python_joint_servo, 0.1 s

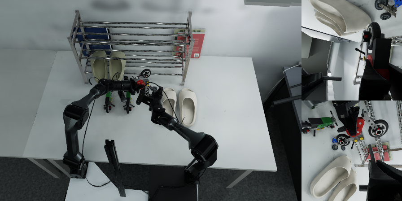R joints 48 82 -61 -62 40 15, 350 -89 253, 87 8 -49, 48 -36 80, 8. L joints -17 114 -82 -84 46 -85, 441 -3 180, 34 -86 -39, 88 43 -19, 23. Camera -349 -123 1351, 51 4 -86, 6 -100 -1
right.servo_j([0.840, 1.429, -1.071, -1.081, 0.695, 0.255])
right.gripper.move(0.008)
left.servo_j([-0.292, 1.983, -1.431, -1.466, 0.801, -1.486])
left.gripper.move(0.023)

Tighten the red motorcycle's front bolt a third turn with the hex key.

right.servo_j([0.927, 1.505, -1.107, -1.268, 0.898, 0.310])
right.gripper.move(0.000)
left.gripper.move(0.000)
